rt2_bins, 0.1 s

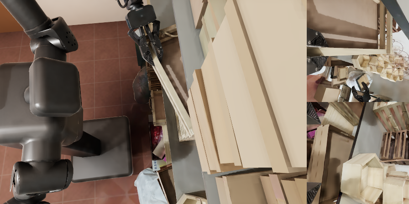R 271 -433 56, 75 32 -57, 38 -92 -1, 103. L 362 89 418, 26 -73 -63, -95 -32 -2, 16. Camera 323 -239 950, 3 33 -94, 99 -10 0

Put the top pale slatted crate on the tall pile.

0 128 128 128 128 128 128 0 131 128 125 128 128 128 255
